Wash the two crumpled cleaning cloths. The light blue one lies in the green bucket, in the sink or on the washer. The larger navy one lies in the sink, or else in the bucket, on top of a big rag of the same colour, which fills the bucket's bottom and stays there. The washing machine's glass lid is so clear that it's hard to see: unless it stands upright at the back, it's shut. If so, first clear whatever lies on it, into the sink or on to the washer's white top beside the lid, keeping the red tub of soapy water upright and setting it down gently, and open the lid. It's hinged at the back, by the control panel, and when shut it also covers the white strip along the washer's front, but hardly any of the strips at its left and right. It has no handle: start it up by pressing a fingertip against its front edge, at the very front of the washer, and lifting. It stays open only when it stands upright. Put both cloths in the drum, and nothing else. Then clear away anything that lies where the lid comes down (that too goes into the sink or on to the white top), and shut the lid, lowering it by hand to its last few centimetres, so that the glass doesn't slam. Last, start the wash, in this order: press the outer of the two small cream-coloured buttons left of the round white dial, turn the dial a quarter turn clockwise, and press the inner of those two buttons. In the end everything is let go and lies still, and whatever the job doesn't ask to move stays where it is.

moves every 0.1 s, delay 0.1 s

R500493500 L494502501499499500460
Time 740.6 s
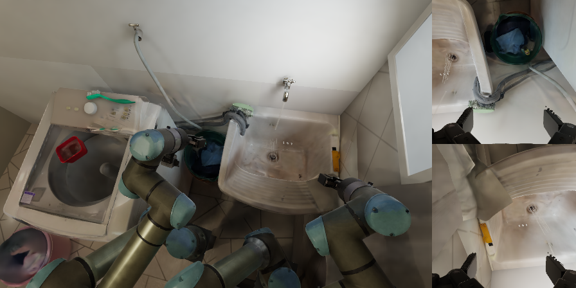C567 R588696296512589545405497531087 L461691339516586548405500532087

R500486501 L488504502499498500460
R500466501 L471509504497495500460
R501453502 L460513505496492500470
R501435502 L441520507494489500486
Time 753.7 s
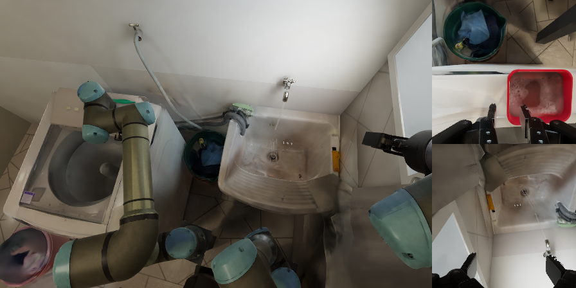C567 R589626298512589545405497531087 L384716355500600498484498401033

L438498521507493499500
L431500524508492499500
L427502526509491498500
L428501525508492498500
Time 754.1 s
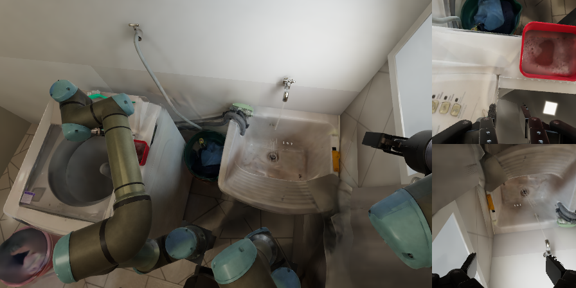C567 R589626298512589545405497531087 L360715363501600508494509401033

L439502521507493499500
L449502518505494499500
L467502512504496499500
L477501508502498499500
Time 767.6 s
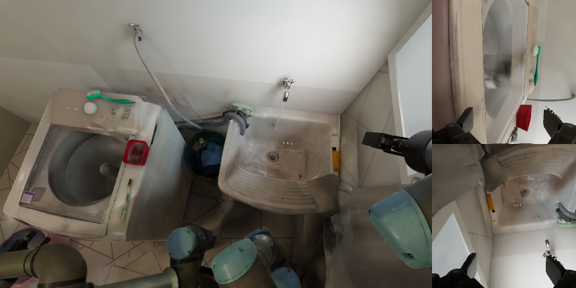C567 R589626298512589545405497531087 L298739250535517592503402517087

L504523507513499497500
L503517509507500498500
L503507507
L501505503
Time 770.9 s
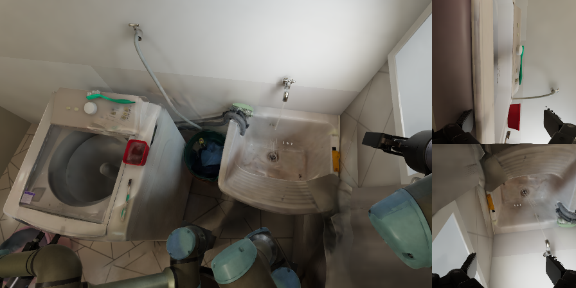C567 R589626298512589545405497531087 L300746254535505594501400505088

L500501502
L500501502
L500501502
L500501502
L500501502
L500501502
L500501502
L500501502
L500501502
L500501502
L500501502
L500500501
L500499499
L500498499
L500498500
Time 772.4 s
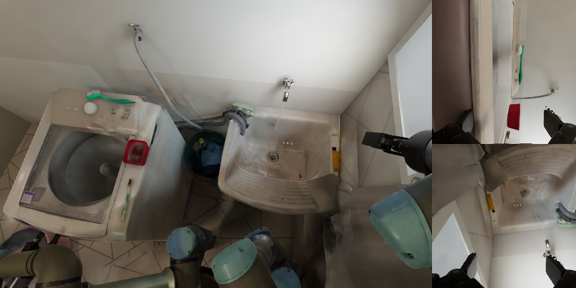C567 R589626298512589545405497531087 L300745254535505593501400505087

L500497500
L500496500
L499493500
L499491499
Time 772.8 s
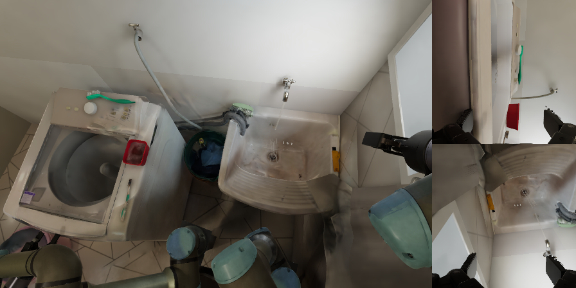C567 R589626298512589545405497531087 L300744254535505593500400505088

L499489499501500500500
L499489499502499500500
L499489498504499500500
L499491498504500500500
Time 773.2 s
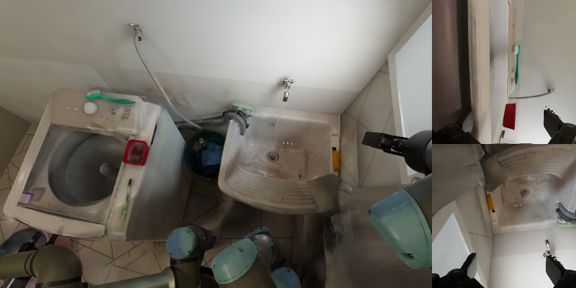C567 R589626298512589545405497531087 L300740254535503594500400503088

L499494499
L500497500
L500499502
L500498502
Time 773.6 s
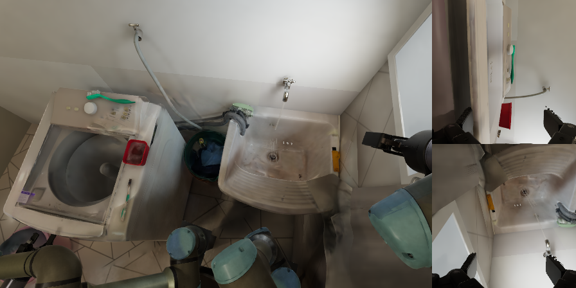C567 R589626298512589545405497531087 L299738254535501594500400501088

L500498503
L500497502
L500497503
L501497502
L501497503
L501498503
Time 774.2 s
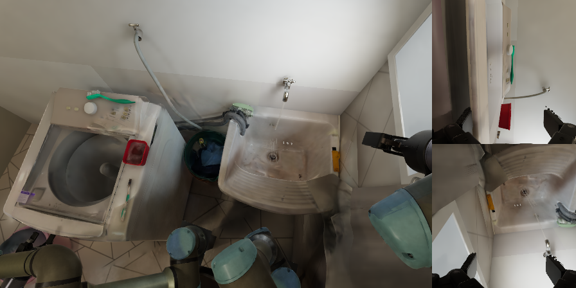C567 R589626298512589545405497531087 L300738255535501594500400501088

L501498503
L500498502
L500497502
L500497502
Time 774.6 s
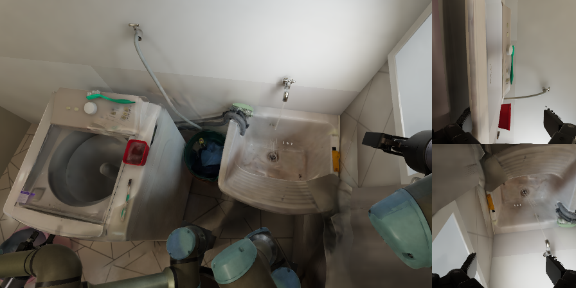C567 R589626298512589545405497531087 L300737255535501594500400501088

L501497503
L501497503
L501497503
L500498503
L500495502
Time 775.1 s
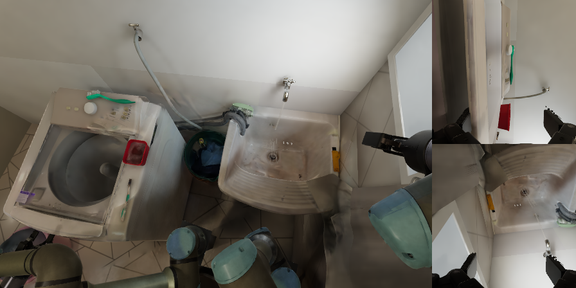C567 R589626298512589545405497531087 L300737256535501594500400501088

L500492501
L500487500
L500484500
L500479500
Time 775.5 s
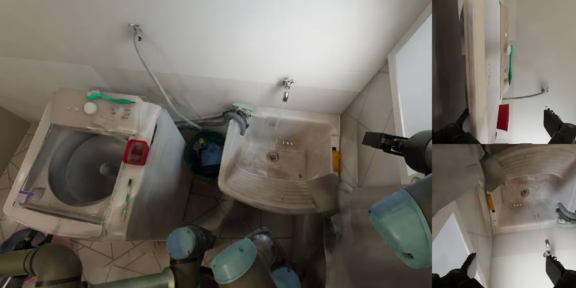C567 R589626298512589545405497531087 L300734256535501594500400501088

L500476500
L500476501
L500478501
L500486501
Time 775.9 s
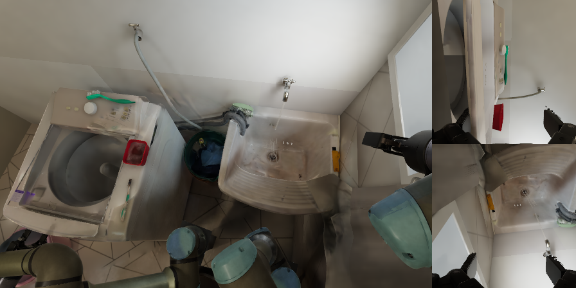C567 R589626298512589545405497531087 L300726256535501594500400501087

L500493500
hold
hold
L500493501
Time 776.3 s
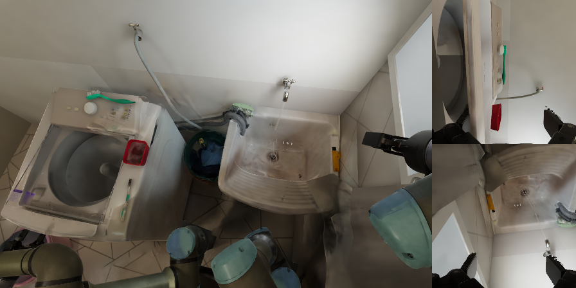C567 R589626298512589545405497531087 L300724256535501594500400501087

L500487503498500500500
L500474505495500501500
L501466507493500501500
L501454511492500502500
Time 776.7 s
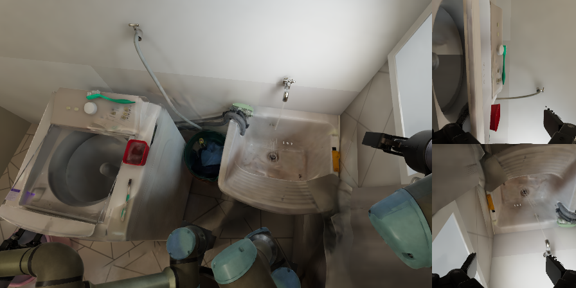C567 R589626298512589545405497531087 L300717258536506593501400506087

L502449513491499502500
L503442518489499503500
L504439521488499503500
L505438526487498503500
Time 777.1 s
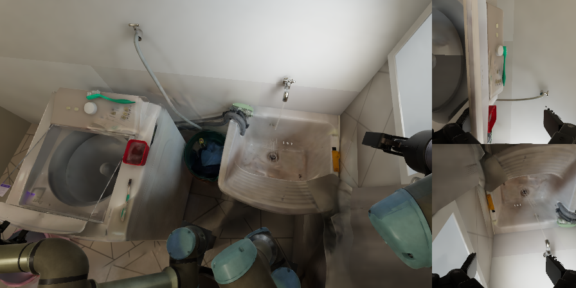C567 R589626298512589545405497531087 L301697263534519592504402519087

L505439529488496503500
L505441534488494504500
L506443536488494504500
L506445540488494505500
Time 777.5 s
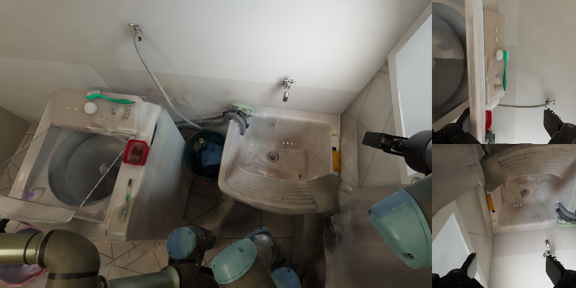C567 R589626298512589545405497531087 L303675275528535589507406535087

L507448541488494505500
L508450544490493505500
L508451546492492505500
L508453549494491506500
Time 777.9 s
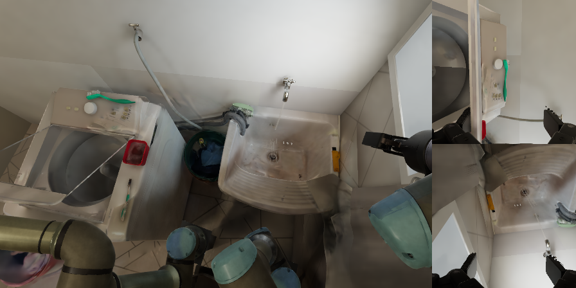C567 R589626298512589545405497531087 L305655290517549586509413548087

L508455551495490507500
L509459553496489508500
L509462555496489508500
L509465557496489508500
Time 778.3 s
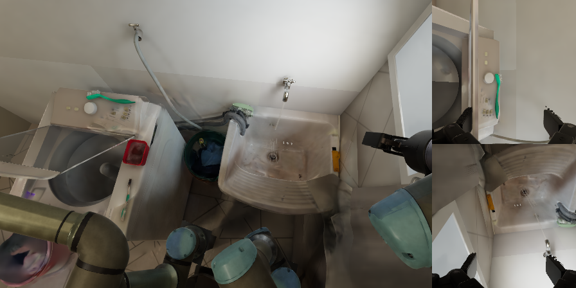C567 R589626298512589545405497531087 L308639309500555584511417555087

L509467559496490507500
L510469561496490508500
L510472562497491508500
L510475563497492507500
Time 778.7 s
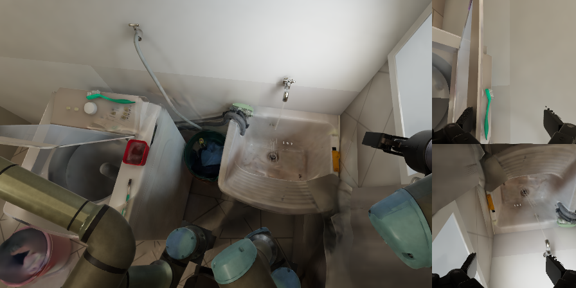C567 R589626298512589545405497531087 L312627331484558580512421560087

L510477564498493506500
L510481563499493505500
L510485561499493505500
L508491553499495504500
